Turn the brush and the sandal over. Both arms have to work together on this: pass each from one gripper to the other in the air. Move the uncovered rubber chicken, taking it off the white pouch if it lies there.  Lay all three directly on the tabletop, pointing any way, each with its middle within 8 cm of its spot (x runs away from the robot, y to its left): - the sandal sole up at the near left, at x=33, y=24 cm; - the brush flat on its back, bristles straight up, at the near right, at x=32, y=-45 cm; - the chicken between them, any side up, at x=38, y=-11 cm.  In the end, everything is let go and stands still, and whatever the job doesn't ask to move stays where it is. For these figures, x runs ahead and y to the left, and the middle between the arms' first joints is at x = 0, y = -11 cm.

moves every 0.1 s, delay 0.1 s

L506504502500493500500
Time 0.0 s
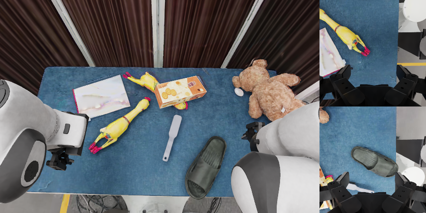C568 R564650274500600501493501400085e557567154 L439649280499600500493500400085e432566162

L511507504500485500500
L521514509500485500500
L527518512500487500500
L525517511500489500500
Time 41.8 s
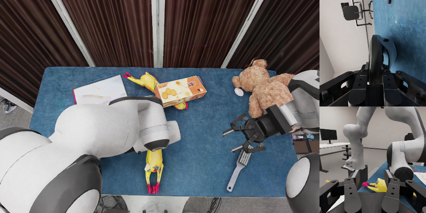C568 R558667286408505462462499593047e577580243 L437700283405521479523597490014e452586256

R502501500 L496501503
L498501502
hold
hold
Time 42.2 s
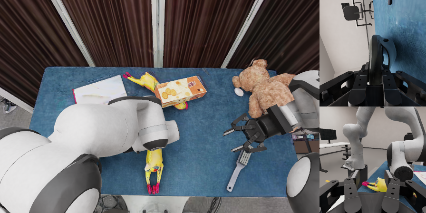C568 R559667286407505462462499593047e577580243 L436700284404520479523597491014e452586256

hold
hold
hold
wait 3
L501499500500500500540
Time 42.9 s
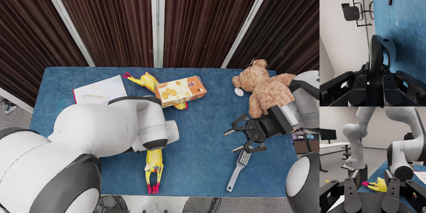C568 R559667286407505463462499593047e577580244 L436700284404521479523597491014e451586256

L501499500500500500540
L501499500500500501540
L500497498500500501540
L506498500500500501535
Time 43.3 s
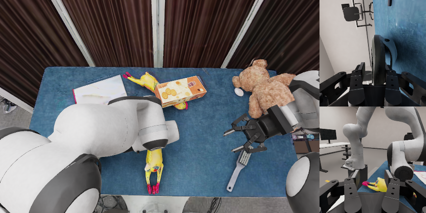C568 R559667286407505463462499593047e577580244 L436700284404521480523597491037e452586256

L511497501500499500526
L523494504500499500518
L532492507500500501509
L529493506
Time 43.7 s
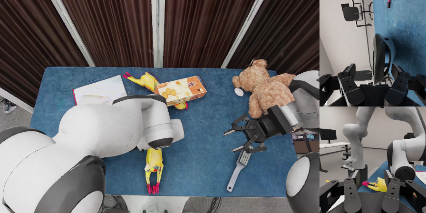C568 R559667286407505463462499593047e577580244 L442699286404521480523597491068e454587256

L518486502
L508478501
L503462501
L503454499
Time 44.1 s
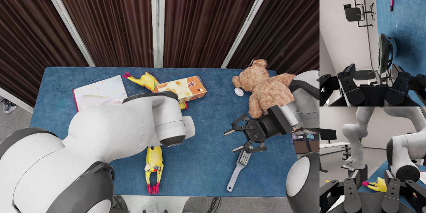C568 R559667286407505463462499593047e577580244 L449694287404520480522597491068e457587255

L500464497
L499479497
L498495498
L499499498
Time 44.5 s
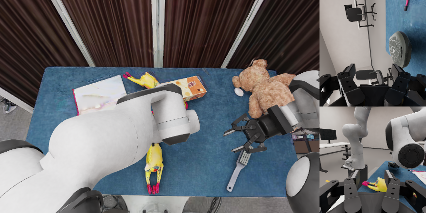C568 R559667286407505463462499593047e577580244 L450679287404520480522597491068e456578246

hold
hold
hold
hold
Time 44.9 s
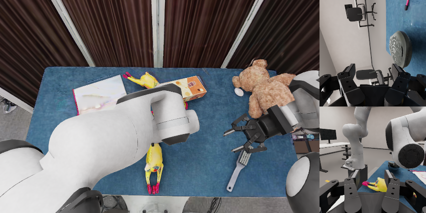C568 R559667286407505463462499593047e577580244 L450679287404520480522597491068e455578246

hold
hold
hold
hold
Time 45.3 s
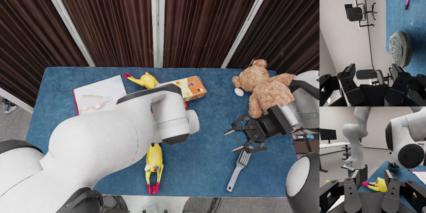C568 R559667286407505463462499593047e577580244 L450678287404520480522597491068e456578246

hold
hold
hold
hold
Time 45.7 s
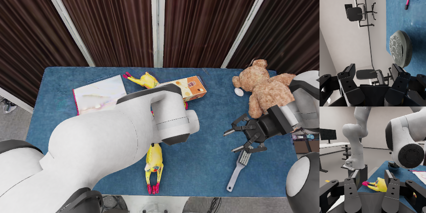C568 R559667286407505463462499593047e577580244 L450678287404520480522597491068e455578246

done
